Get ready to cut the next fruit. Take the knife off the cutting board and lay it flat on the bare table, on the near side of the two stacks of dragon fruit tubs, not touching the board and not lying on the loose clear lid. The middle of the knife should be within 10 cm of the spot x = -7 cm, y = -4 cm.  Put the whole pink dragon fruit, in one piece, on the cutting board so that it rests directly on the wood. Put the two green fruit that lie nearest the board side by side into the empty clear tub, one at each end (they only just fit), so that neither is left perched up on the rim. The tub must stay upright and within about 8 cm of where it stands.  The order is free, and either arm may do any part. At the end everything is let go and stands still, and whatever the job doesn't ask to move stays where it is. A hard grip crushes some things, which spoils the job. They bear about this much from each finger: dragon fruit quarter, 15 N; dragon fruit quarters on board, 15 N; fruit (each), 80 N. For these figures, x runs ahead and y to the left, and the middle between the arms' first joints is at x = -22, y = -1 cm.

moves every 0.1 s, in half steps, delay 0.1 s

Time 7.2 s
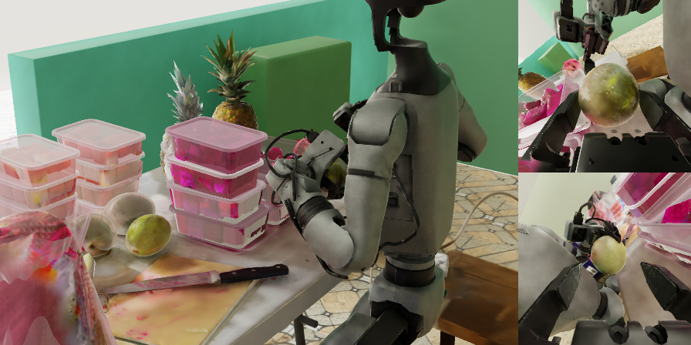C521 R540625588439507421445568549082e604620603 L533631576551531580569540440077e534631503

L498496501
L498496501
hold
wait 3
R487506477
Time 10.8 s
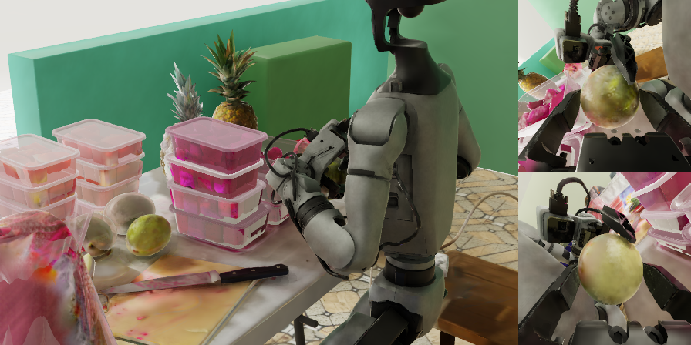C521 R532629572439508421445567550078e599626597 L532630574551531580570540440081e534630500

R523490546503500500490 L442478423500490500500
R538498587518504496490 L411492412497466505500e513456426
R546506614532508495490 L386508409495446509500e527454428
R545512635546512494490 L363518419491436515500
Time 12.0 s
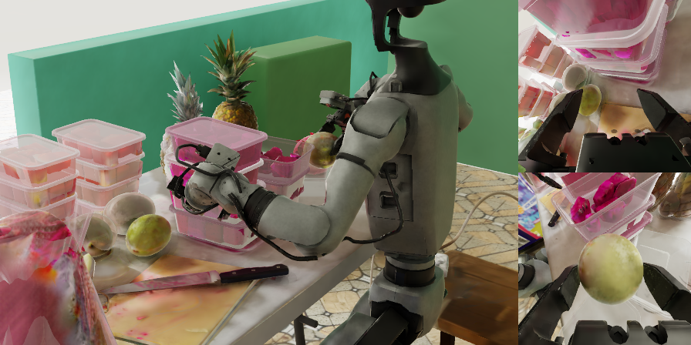C521 R528635626432563463457507590078e595610619 L467637556479560577588546488081e517620498

R394524598562520502490 L410528505467468516500
R413520584551520500490 L445516495477480510500
R432516569541516501490 L470506491489488506500
R464506551526512500490 L486498488495494504500
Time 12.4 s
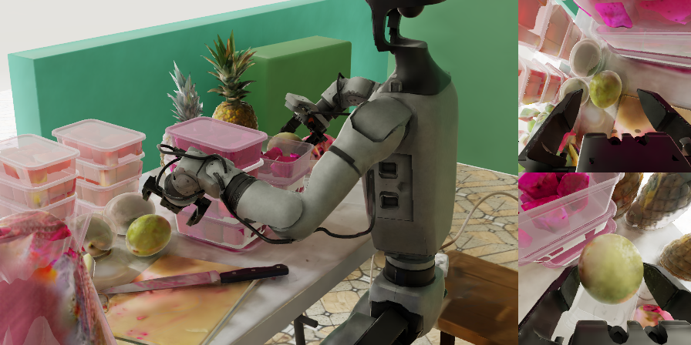C521 R511640637430569485463482591078e583611623 L458642558467570564587549491081e511618504

R484496538517508502490 L487490493
R495488529512508503490 L489490493
R493482526511506504490 L488490494
R494480525511506504490 L489490493
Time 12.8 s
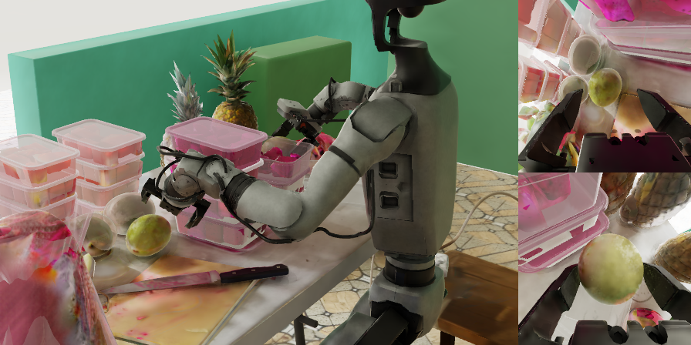C521 R510642639430571489464479591078e580611623 L457642557466570563587549492081e511618504

R496480524508506504490 L492490496
R496482521508506504490 L495494497
R497484515505504503490 L497496500
R499490511
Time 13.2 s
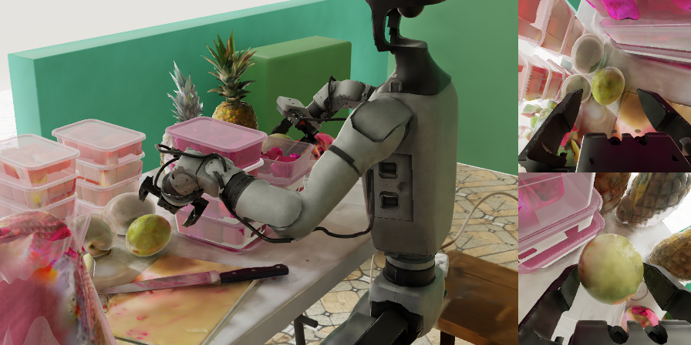C521 R509641641429570492466476591078e580611623 L457641557465569563586550492081e510618504

R499494506
hold
hold
hold
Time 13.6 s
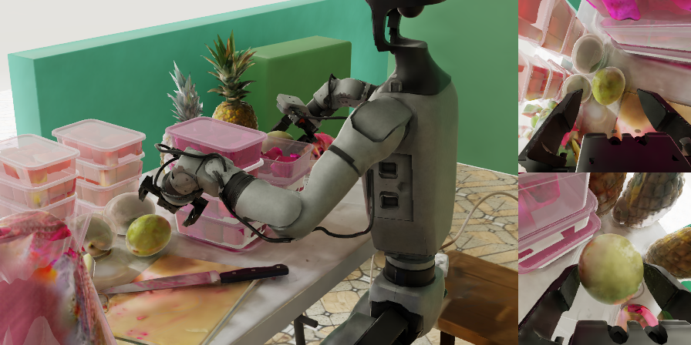C521 R509640642429570493467475591078e580611623 L456641557465569563586551492081e510617505

hold
R500518497 L486522508
R502538496500504500490 L472544517500502503500
R503550495 L469556519
R505556493 L475558517
R502550496 L480548516
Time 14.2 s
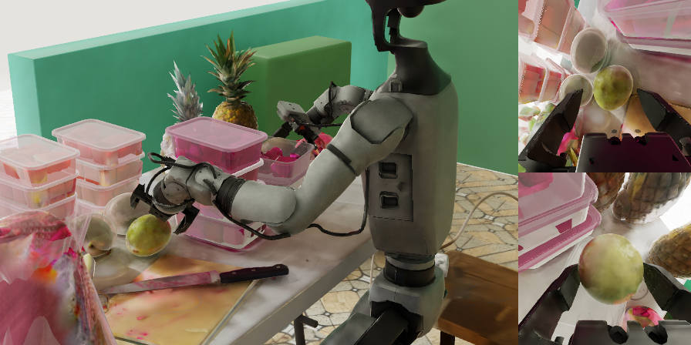C521 R509646642428569495469474592078e580613622 L451648560463568563585552493081e508617509

R501548494 L484542515
R502544493 L487540513
R504540492 L487538513
R504528492 L493526511
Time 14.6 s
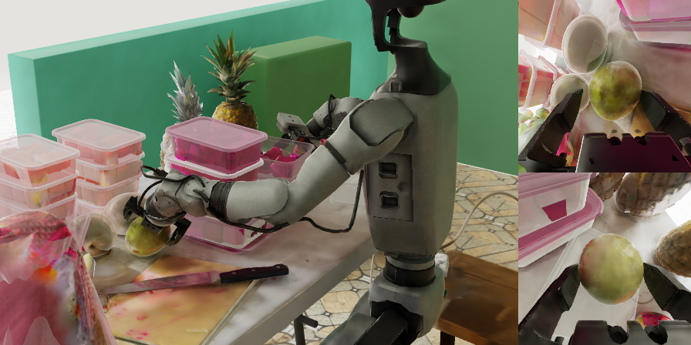C521 R509652642428569495469474592078e580615620 L447654562464569563585552493082e506616514

R502518493 L499514506
R501512492499498498514 L505506506
R501512492 L505502509
R500510490 L505502509
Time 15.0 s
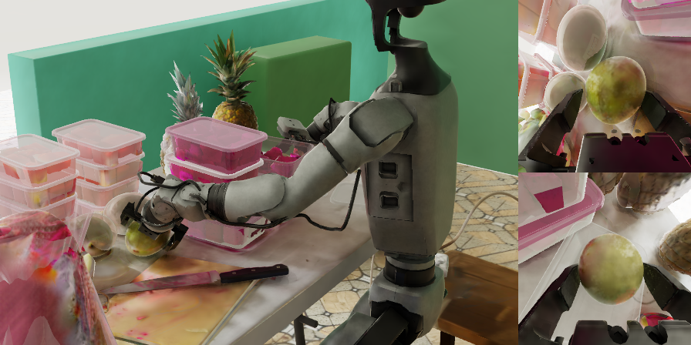C521 R509653642428569496469473591081e580616620 L447655562464569562585552493082e505615516

R503512490 L505502509
R504512492 L504500505
R505510493 L502500503
R512496496 L501500502500500503460
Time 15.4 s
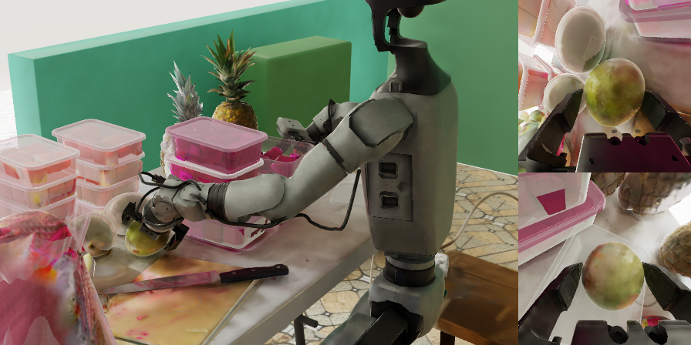C521 R509653642428569496469473591081e580616620 L447656562464569562585552492077e505616516

R520484497 L501500502500500503460
R523458497 L501500502501500502460
R520434500 L501500502500500500460
R516416500 L500500500500500500460
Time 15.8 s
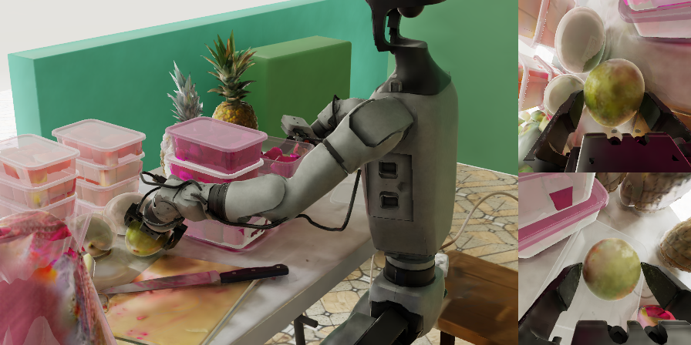C521 R513649641430571495468474591082e583614621 L447656562463569562585552492073e506616516

R513412500
R507440499
R504470499
R501490502
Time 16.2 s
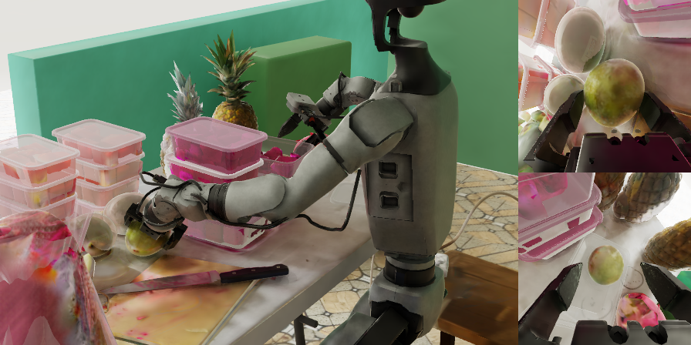C521 R515639641429570495468475591082e585610623 L447656562463569562585552492073e506616516

R501492502
R500492503
R500492503
R500494503
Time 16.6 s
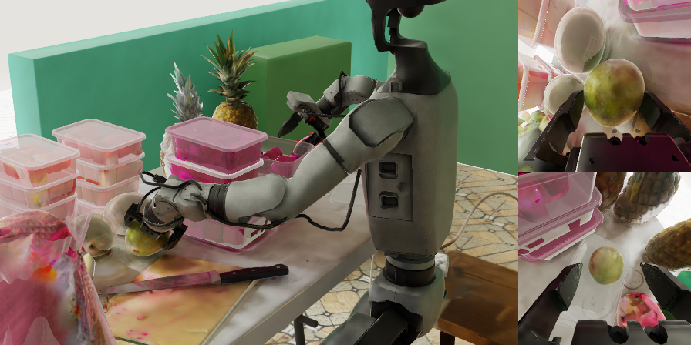C521 R515638641429570495468475591082e586610623 L447656562463569562585552492073e506616516

R501496502
hold
hold
hold
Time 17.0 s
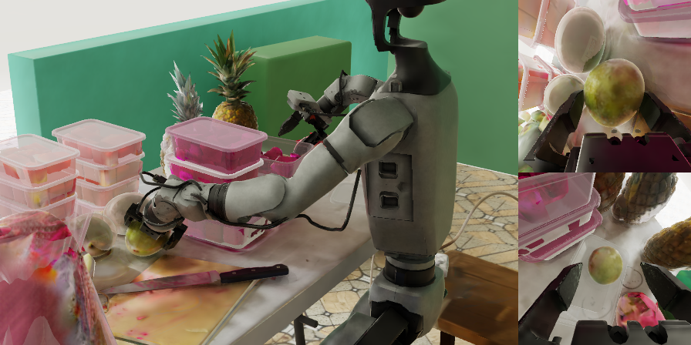C521 R515638642429570495468474591082e587609623 L447656562463569562585552492073e506616516

hold
R514488476506476501500 L504474499
R529476449513450500500 L508450497
R535464432518434504500 L530438484504518502490
R532460424519428508500 L548434470507534505490
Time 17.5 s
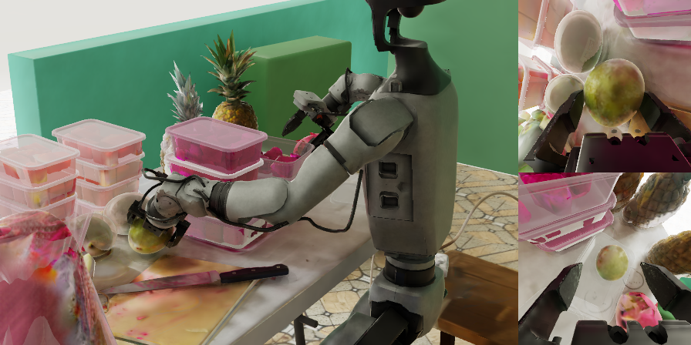C521 R520636635432572483448470580082e591607623 L450652560466571562585551488073e507616511

R529460421519428511500 L574452455508550507490
R529460421520428512500 L588462456511560507490
R526464416520430512500 L600468452512566506490
R526468413520432512500 L606468450514566505490
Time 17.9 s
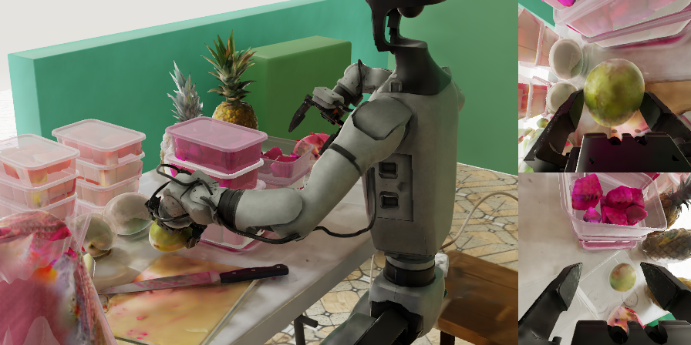C521 R526629622440571464422459547082e595604623 L465648550489570571577551462073e512615499

R520474408518432516500 L616466457517564499490
R516480404516432518500 L622464465521564494490
R505486399517432522500 L627460490526560485490
R500494393517432522500 L627460510528556478490
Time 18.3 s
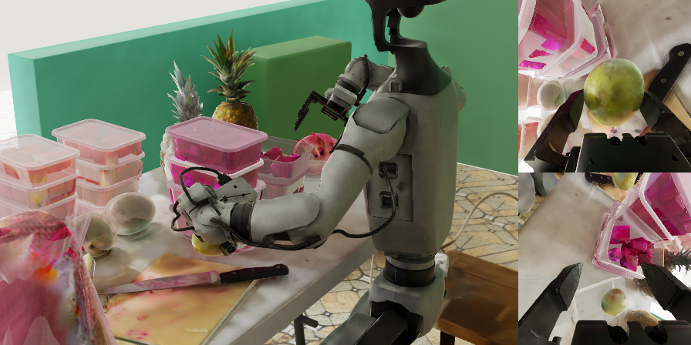C521 R528625607450570449416446507082e594604623 L487645543522563575560552439073e517615492

R490502391519436524500 L620464533528550471490
R485508387519438524500 L610470546525546467490
R477514380520438525500 L587476546519538470490e488502514
R473518379523438523500 L568480538513530475490e483496514
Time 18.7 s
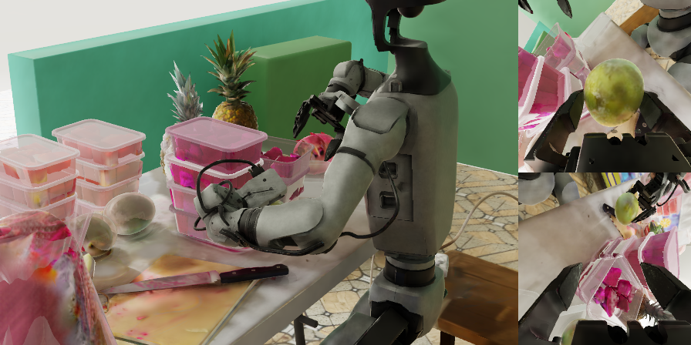C521 R524623588459569440432433469082e583607624 L506640551553545572549552430073e518616493

R472522380526442520500 L539490518506516482490
R470526384528446516500 L519494508504504489490
R475526403526456510500 L502496503
R478526426523466507500e412490475 L498496501e491482495
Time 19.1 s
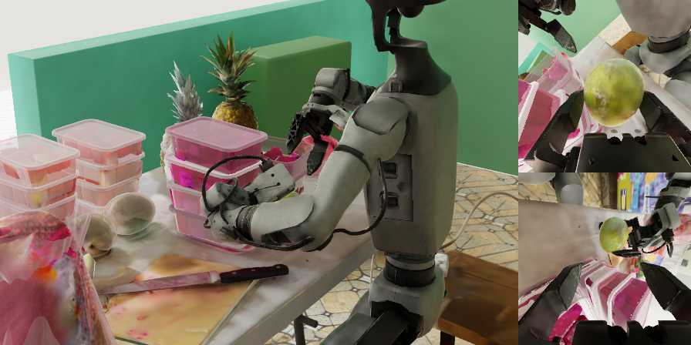C521 R518624568469573439460432439082e566611622 L512639553562540568547551427073e516615494

R488524461516484500500e453488489 L497498500e491482495
R496518482506494498500
R499510493 L497496502
R498504494 L493496501
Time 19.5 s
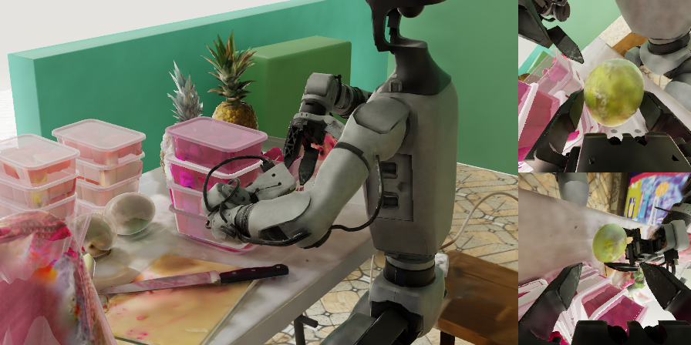C521 R516626564473576441465435432082e557610620 L512639553562539568548550428073e515614493

R499504496 L494498499
R499504496
R500504497
R499502498
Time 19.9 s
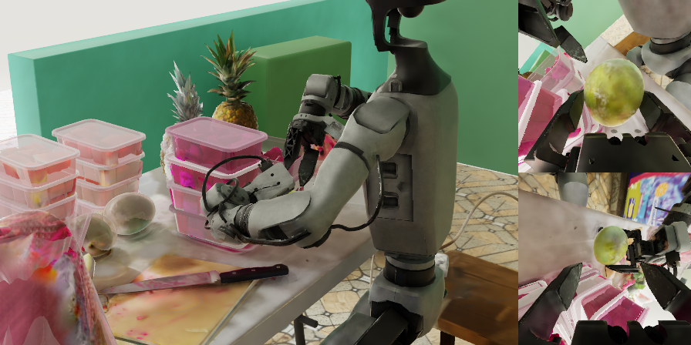C521 R516627563473576441465436432082e557610620 L511639553561539569548550429073e515614493

hold
hold
hold
hold
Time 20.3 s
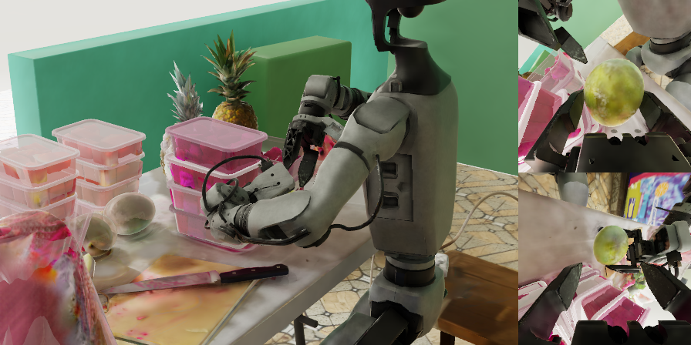C521 R516627563473576441464436432082e557611619 L511639553561539569548550428073e515613493

R492518481
R486540466
R482550461
R481552469
R485544474
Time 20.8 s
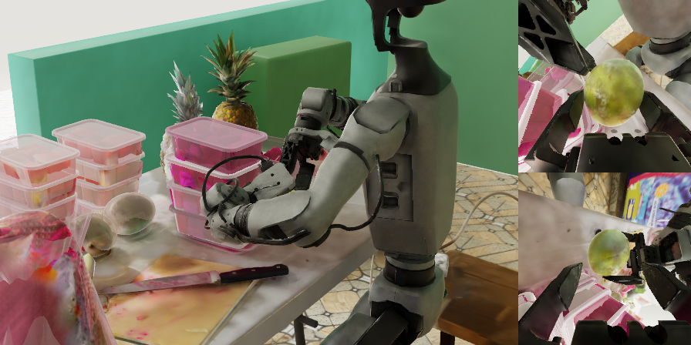C521 R513633556474576440465435432082e555614615 L511639553561539569548550428073e515613493

R487538477
R490534480
R490532480
R495522487
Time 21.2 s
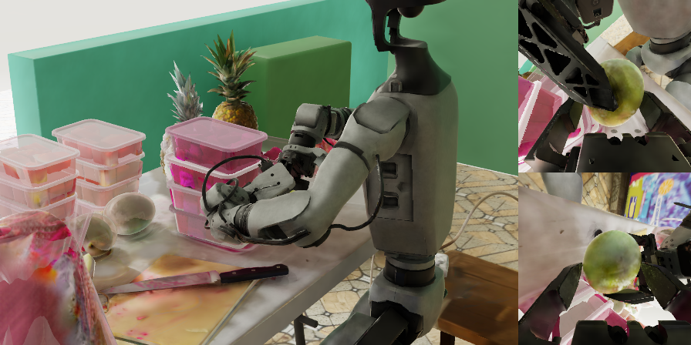C521 R511639553473576441464436432082e553616612 L511639553561539569548550428073e515613493

R499512493
R502504499
hold
R502500499500498500460
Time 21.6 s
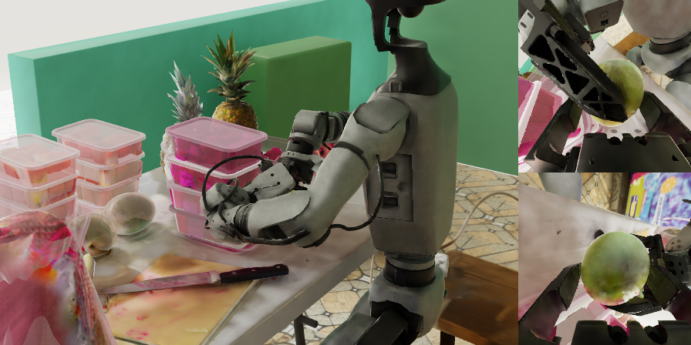C521 R510641552473577442464436432082e552617611 L511639553561539569548550428073e515613493

R503500498500498500460
R503498498500500500460
R502498499500500500460
R502498499500500500460
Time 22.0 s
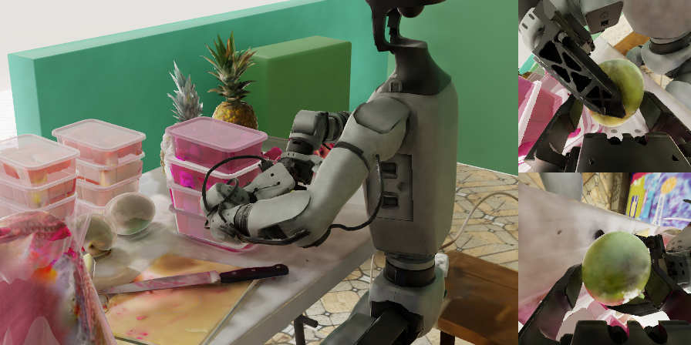C521 R510641552473577442464436432072e552617611 L511639553561539569548551428073e515613493

hold
hold
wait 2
L500500500500500500514
L500500500500500500511
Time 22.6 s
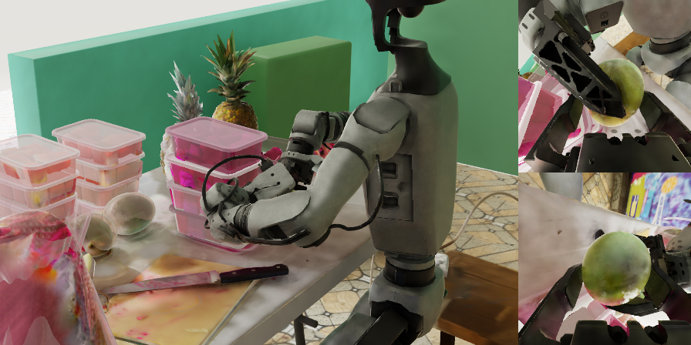C521 R510641552473577442464436432072e552617611 L511639553561539569548551429073e515613493

L500500500500500500509
R499496498
R499496498
hold
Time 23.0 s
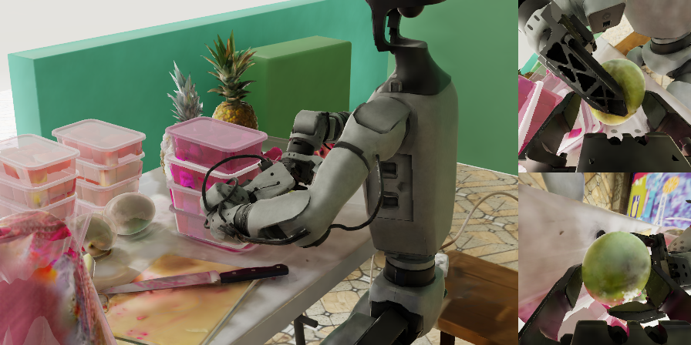C521 R511641552474577442464437431072e553617611 L511638554561539569548551429081e515613493

hold
L489494486
L476486473
R507484515 L456480453494496502492
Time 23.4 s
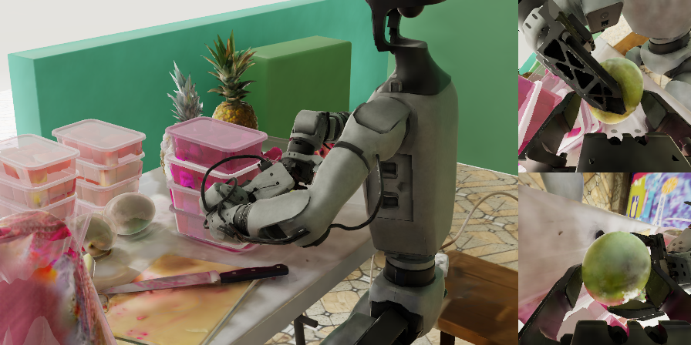C521 R511641552473577442464436432072e553616612 L510638551561540568548550428081e514612493

R515468529500498497490 L442480442487492505492
R542464553507492479490 L444504448466490514482e480446488
R564466569513486465490 L449528458450488521486e481442489
R581474584514482459490 L458552459437496527493
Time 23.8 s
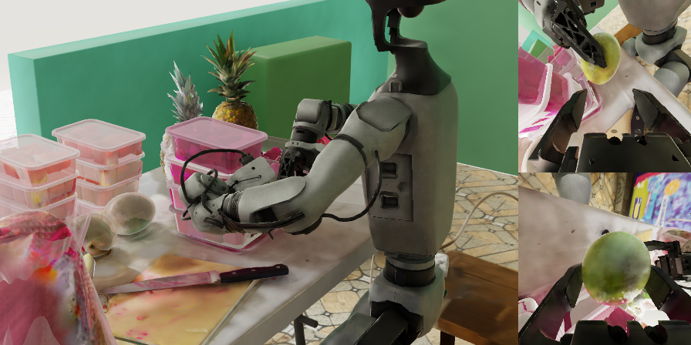C521 R516637561482582446460444427072e556612617 L499636543553556564548542423062e511606492

R589478588509482460490 L462560458433502527500
R590484595505486471490e572438556 L461554454435510528500
R589488598500488480490e591432551 L462550448436514525500
R586492603507492489490 L471538457447514516500
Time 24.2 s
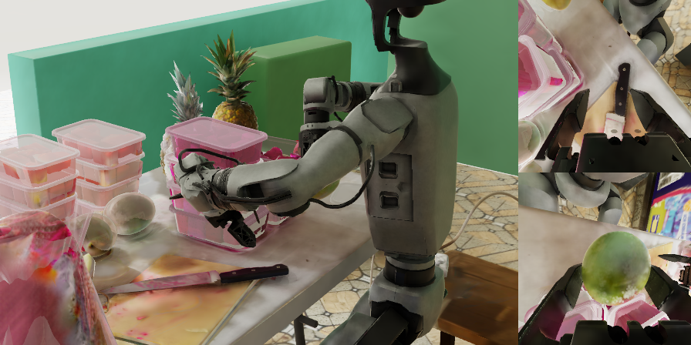C521 R534635582503588453456459420072e568600626 L492645536543585531536515408061e507600494

R579494601513496495490 L476530463456512512500e477484526
R560496616529500498490 L487518477472506507500e484480515
R548498623538502500490 L495514484484502502500
R525504633547508501490 L500512487493498498500
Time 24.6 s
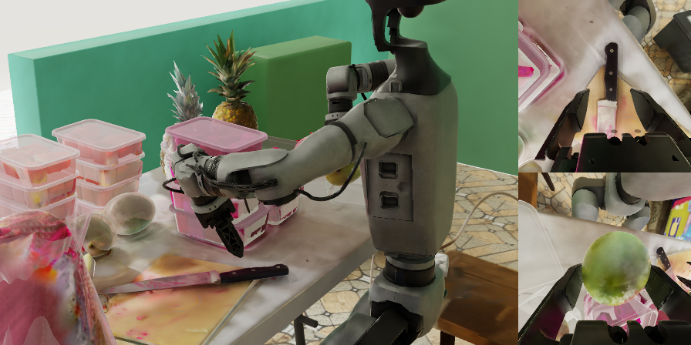C521 R544634600506594466456472414072e581591629 L490647533541590516531503405061e504598497

R511510641554514504490 L498504494
R484514645556524507490e509474498 L498502497
R470516650560532509490e497488500 Le494480502
R455520640553540509490 Le492476503
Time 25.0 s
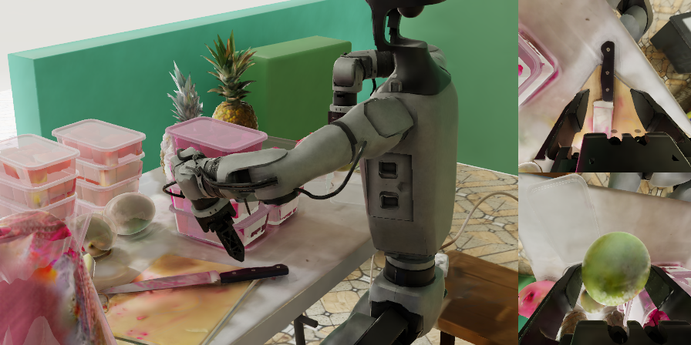C521 R543635622499600498449497414072e583587629 L489647533540590516531502405061e504597497

R449526629546548507490 L502502496
R450520608538544506490 L505506496
R464514594532540502490
R488506565521526501490 L497496502
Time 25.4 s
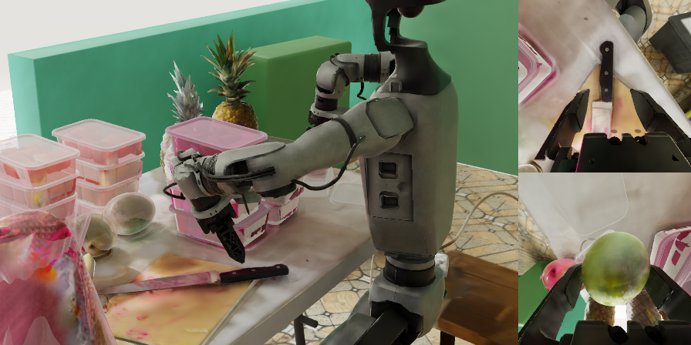C521 R533640638495598518431510428072e578591630 L490648532542590515532501405061e504595497

R501500540512516499490 L497496502
R507496522506508498490
R506496518504508499490
R507494515504506499490
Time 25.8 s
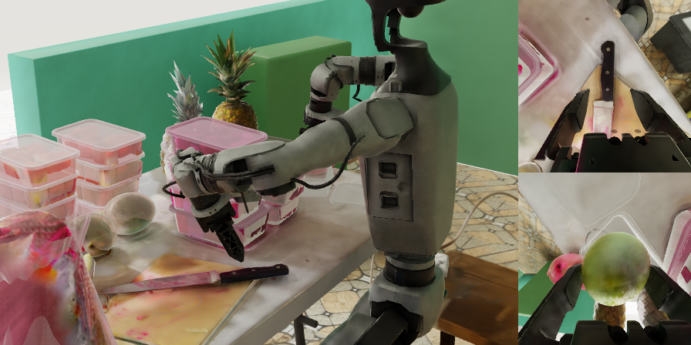C521 R532640641495598522428512431072e577592630 L490648532541590515532502405061e504595498

R505494516504506499490
R505496513503504498490
R505496509
R501498504
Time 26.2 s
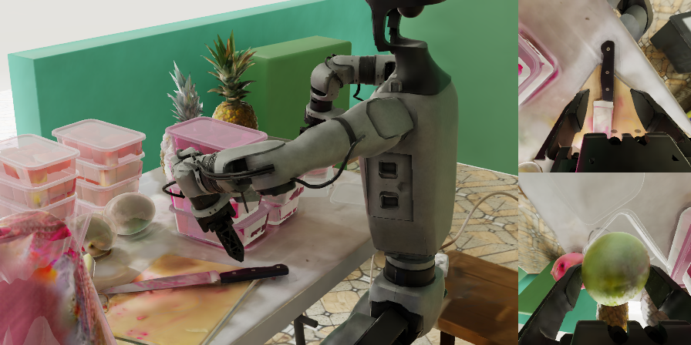C521 R533640643496597523427513433072e577592630 L490648532541590515532502405061e504595498

hold
Re501490502
Re501490502
hold
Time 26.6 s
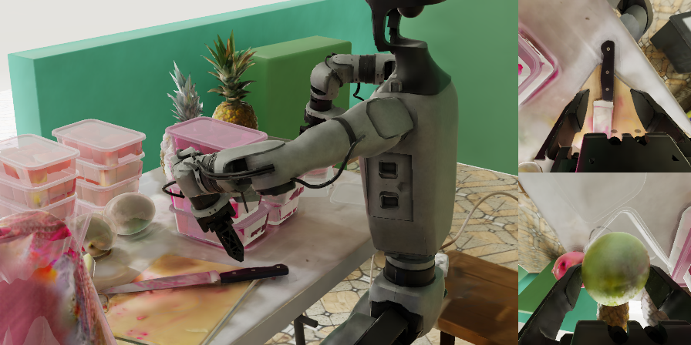C521 R533639643497597524427514433072e577591630 L490648532541590515532502405061e504595497

R500502497
hold
hold
R500522500500494500490 L501526504498502497491
R498542501500488500490 L503552508495504494491
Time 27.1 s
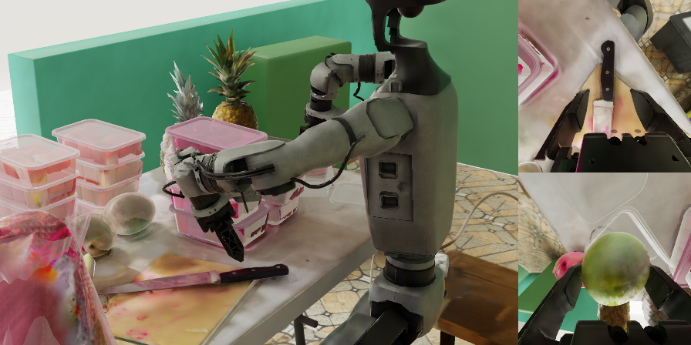C521 R533641643497597523427514433072e576592630 L490648533542590516532502405058e503596499

R495552504502490499490 L502562503493504495493
R491548505503494500490 L499554496495502497500
R490544503 L499544493
R491540505 L501538494
